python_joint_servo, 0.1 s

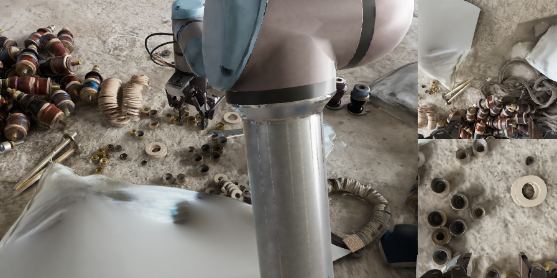R joints 88 -60 92 -122 -89 43, 646 -195 51, -1 0 -100, 70 71 -1, 62. L joints 72 -127 113 -102 -82 -16, 366 362 413, 48 -1 -88, -1 100 -2, 88. Camera -118 0 714, 70 -22 -68, -30 -95 0
right.servo_j([1.531, -1.043, 1.613, -2.131, -1.562, 0.748])
right.gripper.move(0.062)
left.servo_j([1.259, -2.223, 1.965, -1.780, -1.438, -0.285])
left.gripper.move(0.088)

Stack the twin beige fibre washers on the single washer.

right.servo_j([1.680, -1.047, 1.634, -2.155, -1.561, 0.897])
right.gripper.move(0.068)
